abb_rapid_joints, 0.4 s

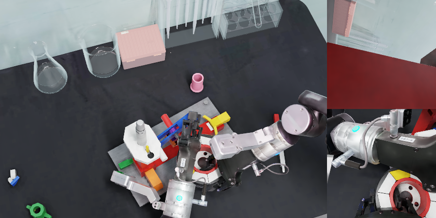R joints 62 51 -87 -84 36 4 51, 390 -90 54, -7 71 -70, 100 9 0, 37. L joints -18 6 57 -67 -129 -12 -43, 496 -75 151, 87 -40 29, -13 38 91, 18. Camera 93 86 1089, 42 -10 -90, -23 -97 0
T_ROB_R: MoveAbsJ [61.8,50.8,-87.5,-83.9,36.5,3.9,50.9], vmax, fine, tool0;
T_ROB_R: g_MoveTo 37.4;
T_ROB_L: MoveAbsJ [-18.1,5.9,56.5,-67.3,-128.5,-12.3,-42.6], vmax, fine, tool0;
T_ROB_L: g_MoveTo 18.3;

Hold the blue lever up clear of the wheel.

T_ROB_R: MoveAbsJ [62.4,48.2,-87.3,-80.5,36.6,3.9,52.0], vmax, fine, tool0;
T_ROB_R: g_MoveTo 0.0;
T_ROB_L: g_MoveTo 0.0;
